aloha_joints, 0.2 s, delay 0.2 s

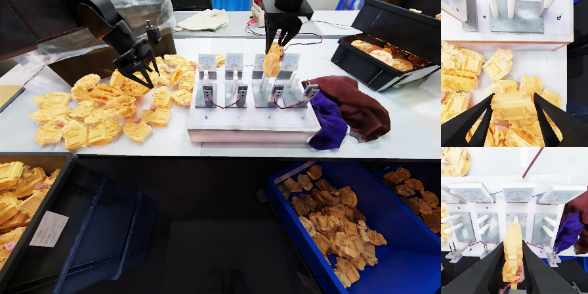R joints -104 23 103 -82 -113 -55 74, 649 -119 737, 9 1 -100, 3 -100 -1, 26. L joints 89 -38 -99 51 84 -79 -54, 633 242 656, -9 -39 -92, -100 3 9, 66. Torso joints 140. Base. Camera 219 27 935, 50 0 -86, 0 -100 0
[1.561, -0.658, -1.726, 0.888, 1.468, -1.370, -0.946, 0.66, -1.813, 0.398, 1.797, -1.433, -1.966, -0.957, 1.297, 0.26, 0.140, 0.000, 0.000, 0.000]

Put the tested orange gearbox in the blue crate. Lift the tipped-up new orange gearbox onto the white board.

[1.564, -0.658, -1.732, 0.890, 1.473, -1.369, -0.949, 0.48, -1.817, 0.398, 1.797, -1.433, -1.966, -0.956, 1.300, 0.08, 0.140, 0.000, 0.000, 0.000]
